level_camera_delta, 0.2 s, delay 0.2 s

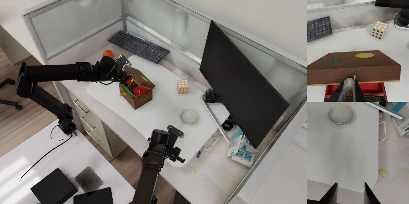R 83 933 470, 42 71 56, 80 1 -61, 36. L -121 873 833, 67 55 51, 60 1 -80, 13. Camera 1063, 0 79 61, 100 0 0

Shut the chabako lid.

R500500500500500500499 L476536482507499488495
